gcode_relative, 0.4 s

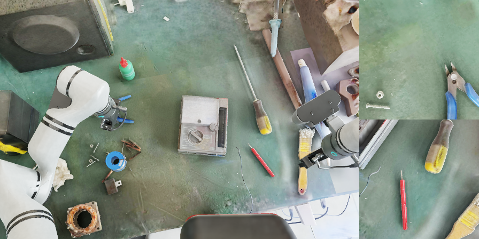R 249 -264 91, -2 3 -100, 50 -87 -3, 22. L 391 228 14, 10 -3 -100, 95 -28 10, 13. Camera 120 59 912, 28 -1 -96, -3 -100 0

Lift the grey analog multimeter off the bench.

T1 G91 G1 X43.9 Y85.5 Z-12.7 A0.1 B-5.7 C-16.8 S22.9
T2 G91 G1 X-2.0 Y-1.4 Z46.3 A-2.8 B-2.3 C-1.8 S62.4
